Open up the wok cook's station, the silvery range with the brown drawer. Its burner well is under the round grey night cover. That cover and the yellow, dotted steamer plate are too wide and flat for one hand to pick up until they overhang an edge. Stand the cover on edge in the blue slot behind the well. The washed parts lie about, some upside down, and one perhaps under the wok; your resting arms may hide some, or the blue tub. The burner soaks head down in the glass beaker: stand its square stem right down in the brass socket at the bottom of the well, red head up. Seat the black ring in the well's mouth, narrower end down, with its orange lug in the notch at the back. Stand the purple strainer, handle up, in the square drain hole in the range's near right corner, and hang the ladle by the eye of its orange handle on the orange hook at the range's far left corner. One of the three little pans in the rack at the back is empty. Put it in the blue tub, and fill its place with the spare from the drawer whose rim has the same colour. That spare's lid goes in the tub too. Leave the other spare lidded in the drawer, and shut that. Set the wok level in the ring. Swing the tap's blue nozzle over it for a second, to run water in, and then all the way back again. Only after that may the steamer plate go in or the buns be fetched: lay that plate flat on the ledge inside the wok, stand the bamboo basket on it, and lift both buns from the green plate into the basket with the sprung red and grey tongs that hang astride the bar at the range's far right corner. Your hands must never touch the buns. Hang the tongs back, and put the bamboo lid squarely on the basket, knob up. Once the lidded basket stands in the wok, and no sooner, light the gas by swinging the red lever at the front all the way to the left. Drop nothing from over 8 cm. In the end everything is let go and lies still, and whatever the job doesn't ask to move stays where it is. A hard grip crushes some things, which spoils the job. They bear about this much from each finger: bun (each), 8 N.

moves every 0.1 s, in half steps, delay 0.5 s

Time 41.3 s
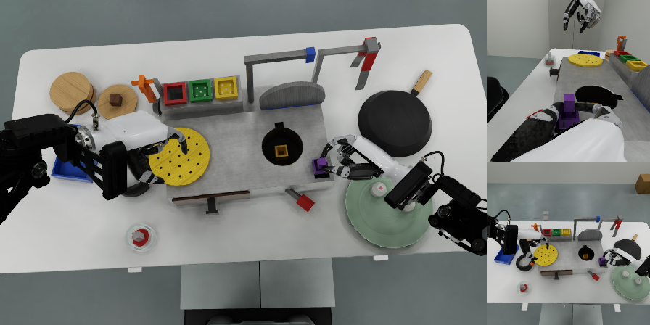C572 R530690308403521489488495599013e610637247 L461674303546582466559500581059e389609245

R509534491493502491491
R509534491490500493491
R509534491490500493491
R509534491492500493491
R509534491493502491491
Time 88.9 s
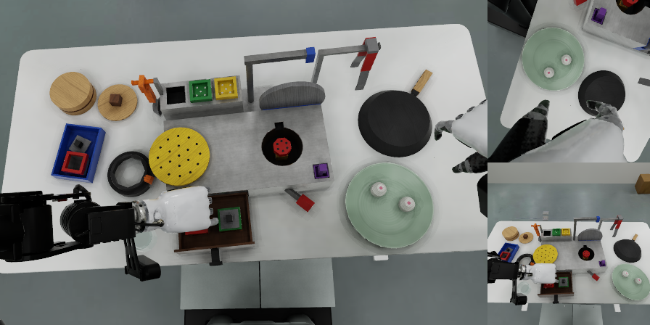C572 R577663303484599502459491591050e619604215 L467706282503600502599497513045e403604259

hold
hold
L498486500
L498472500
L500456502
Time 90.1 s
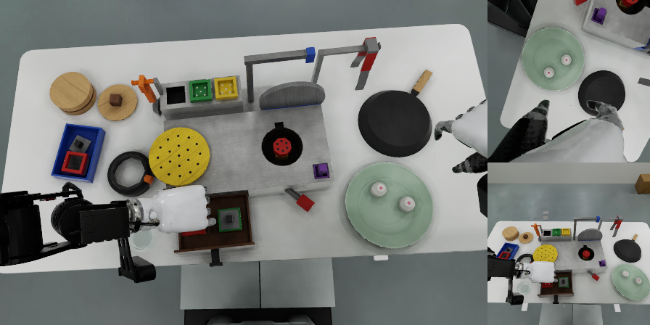C572 R577663303484599502459491591050e619604215 L466699281502600501599498513045e402599257

L564488598
L562502592502500498490
L551512574
L543514555
L526508528
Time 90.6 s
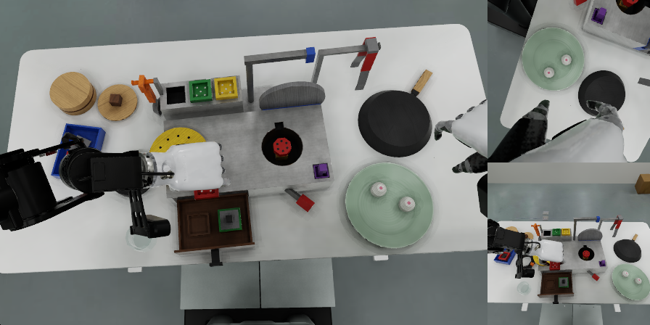C572 R577663303484599502459491591050e619604215 L475685299503600502599497514045e409595260

L516500507
L508496501
L506496500
L506494500
L506494502
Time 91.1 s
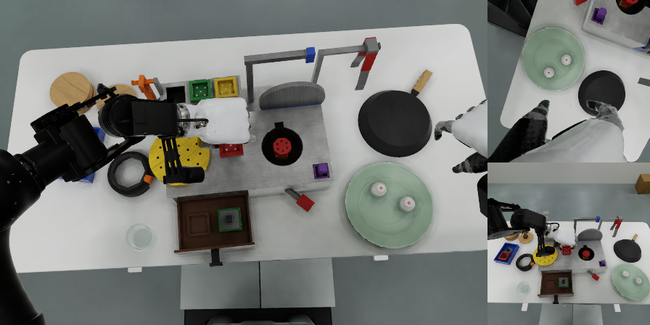C572 R577663303484599502459491591050e619604215 L486687318503600503599497514045e423602269

L504494502
L502496502
hold
hold
hold
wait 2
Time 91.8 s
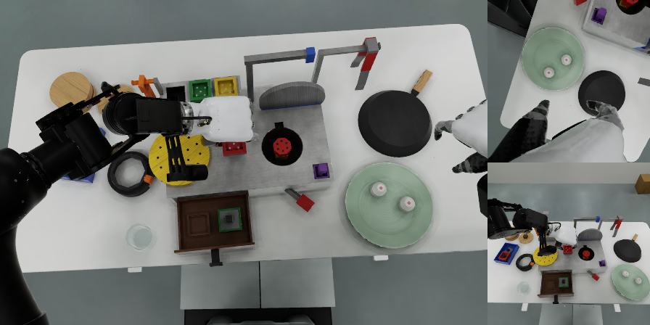C572 R577663303484599502459491591050e619604215 L487687318503600503599496514045e424603269

L502514500498502496490
L502528498494502494490
L498532496494500498490
L500524498
L500512500500500500523
L498508500500500500523
L496504500500500502519
L496504500500500502506
L496504500
L498504500
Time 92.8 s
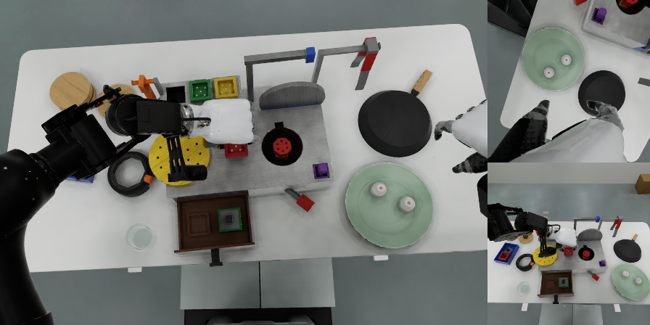C572 R577663303484599502459491591050e619604215 L488691318506600501599494513045e424607270

L498504500
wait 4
L500482500
L500462500
L502450502510504501500
L502452502520510503500
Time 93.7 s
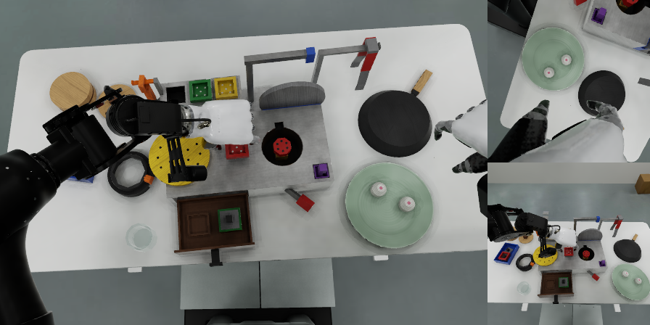C572 R577663303484599502459491591050e619604215 L488691318506600501599494512057e424607270

L502470500531518510500
L504486502541524513500
L506494498541526513500
L504496498537524510500
L504496498520512505500
L502496498
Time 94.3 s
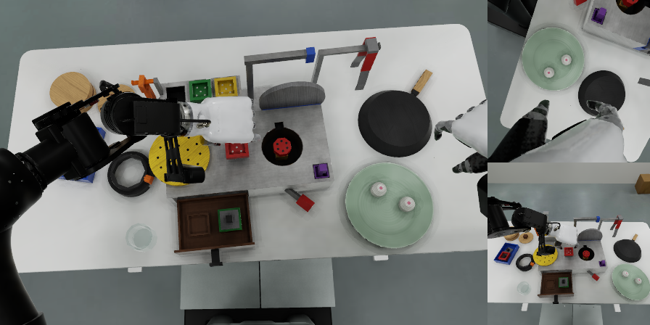C572 R577663303484599502459491591050e619604215 L488684318503599510600496507057e423601269

L500496502
hold
hold
hold
hold
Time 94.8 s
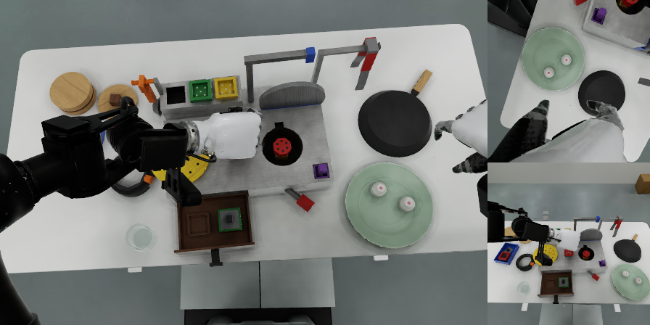C572 R577663303484599502459491591050e619604215 L488684318498593536599506490057e424595267

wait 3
L500518500
L498536500
L498544496500500502500
L500538496
L500528498
L500520498
L500510498500500500460
L500506498500500500460
L500504496500500500460
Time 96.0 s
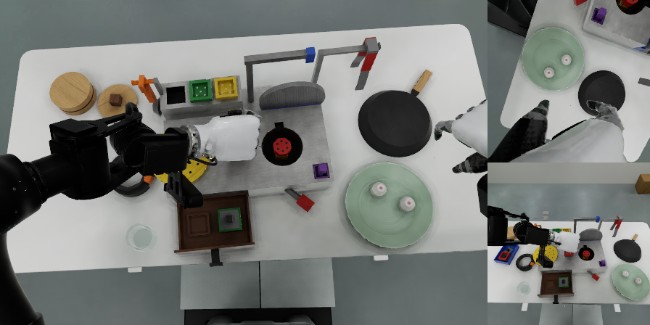C572 R577663303484599502459491591050e619604215 L488689319498593537599506491057e425598268

L500504498500500500460
L498504498500502502460
L498504498
L498504498
L500504498
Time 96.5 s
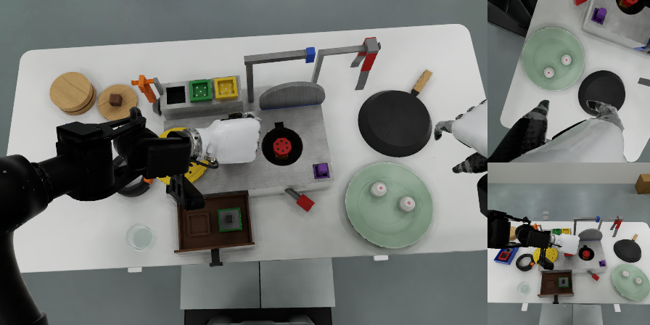C572 R577663303484599502459491591050e619604215 L488691319498593537599505491045e425600269

L500504498
L498504498
L498504498
L498504498
L498504498
L498504498
L498504498
L498504498
L498504498
L498504498
L498478498500498500490
L496450500
L483424521500474498490
L469416540502450498490
L459426545504440498490
L459438547506438498490
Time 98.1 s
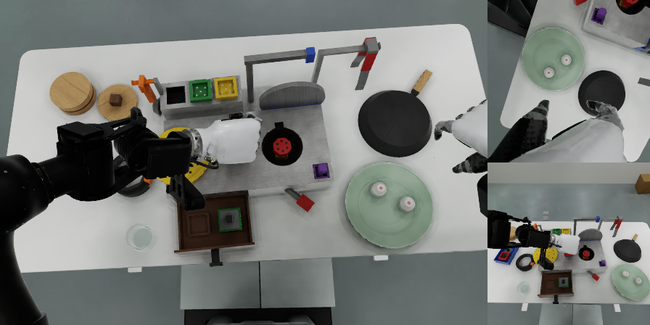C572 R577663303484599502459491591050e619604215 L488691319498593537599506491045e425599268

L457462547504438498490
L459480547504438498490
L459500545502436498490
L459512543502438498490
L459520543502438500490
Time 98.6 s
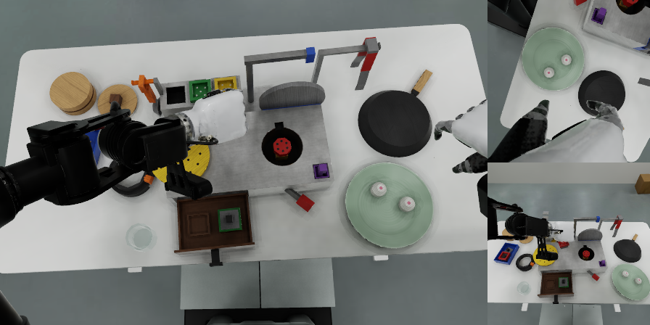C572 R577663303484599502459491591050e619604215 L480677325484593533596507526045e423590264

L459520543502436500490
L461520544502438500490
L461522544502438498490
L467520540500446498490
L474518532500454500490
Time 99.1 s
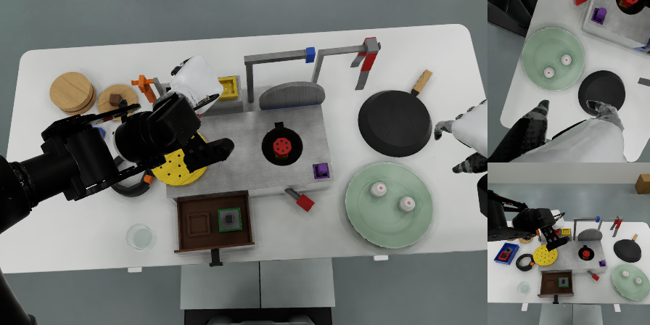C572 R577663303484599502459491591051e619604215 L467676336468592520566506575045e427592266

L489508519502474500490
L504504506502492498490
L504498500
L502496502
L502496502
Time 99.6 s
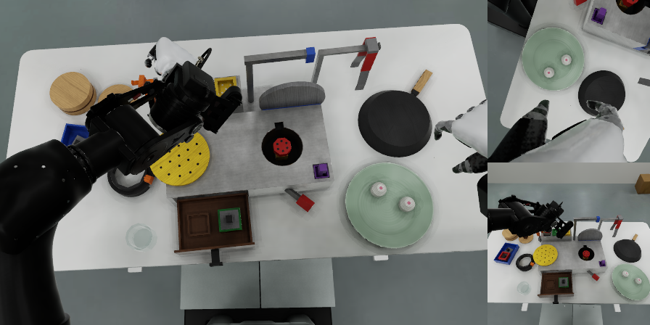C572 R577663303484599502459491591051e619604215 L455681347461592501518506598045e437602271

L502496502
L502496502
L500496502
hold
hold
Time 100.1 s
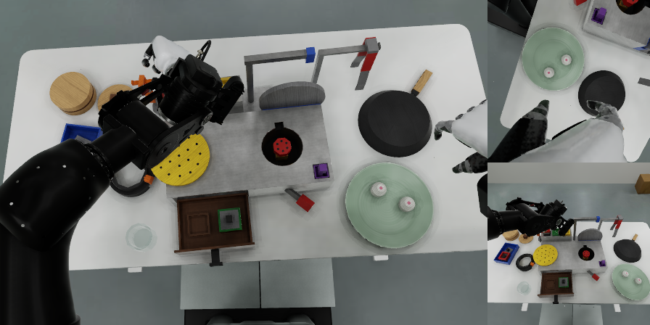C572 R577663303484599502459491591051e619604215 L455682348461592499511506599045e440606272

hold
hold
L500510498
L500520498498502500490
L500528496
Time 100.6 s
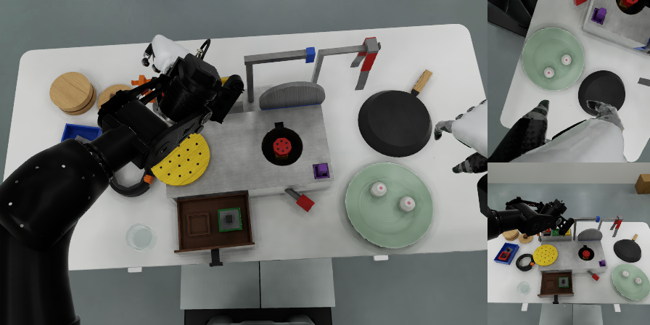C572 R577663303484599502459491591051e619604215 L455682348462592499510505599045e440606272

L500526496
L500524498
L498524498
L500522498e514504501
L500520498e514500499
L502508498
L502504498
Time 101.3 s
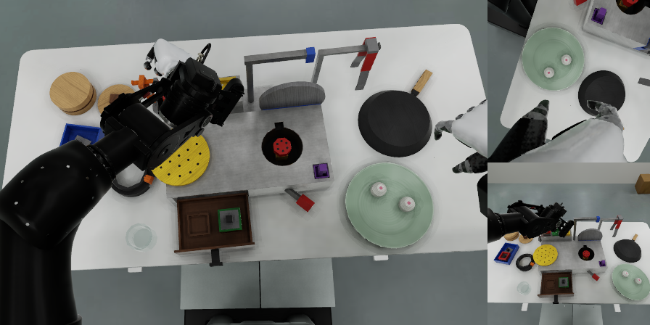C572 R577663303484599502459491591051e619604215 L455685348462593499511506599045e441608273

hold
hold
hold
hold
L500502498500500500522
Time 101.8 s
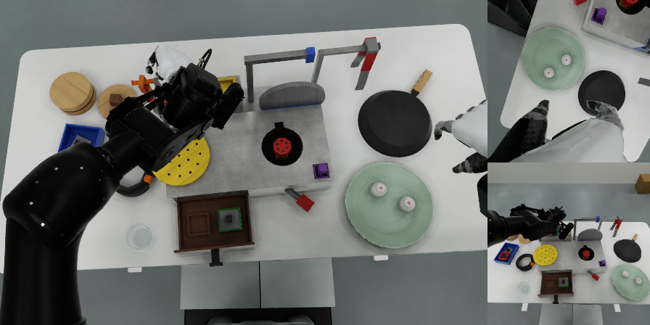C572 R577663303484599502459491591051e619604215 L455689348462593499511506599045e442609273

L500502498500500500522
L500502498500500500519
L498500500500500500506
hold
hold
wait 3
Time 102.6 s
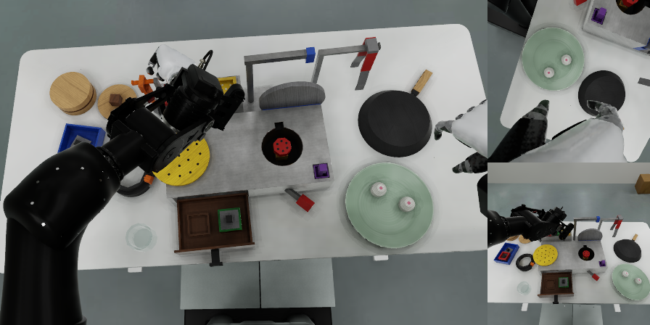C572 R577663303484599502459491591051e619604215 L455689348462593499511506599056e442609273

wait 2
L500476500
L500452500
L507450480500510496495
L515464455499520492495
L517482423495532490479
L520492403495540488481e442424464
L523504387493546486487e444432460
L524506385495548486500
L526512383493548484492
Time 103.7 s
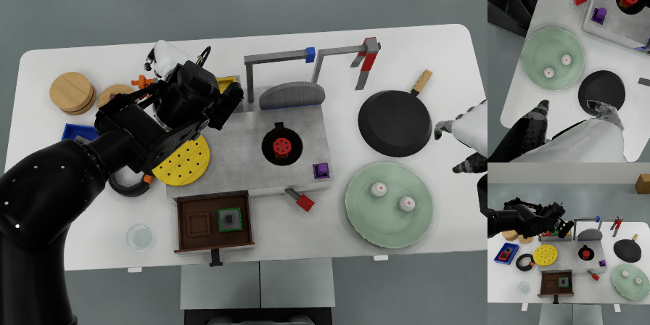C572 R577663303484599502459491591051e619604215 L456683344463593500516506598056e439602271

L524518383491546483495
L524522385491546485492
L524526385493546486494
L526532385491546485491
L524536383489546485494
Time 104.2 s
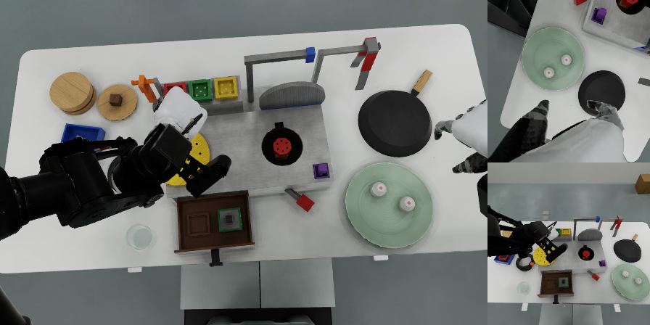C572 R577663303484599502459491591051e619604215 L463684319476597508554507584030e424588263

L524538385491544485494
L524542385491544485500
L525546389491542485500
L523548393491540487500
L520540413493532491500
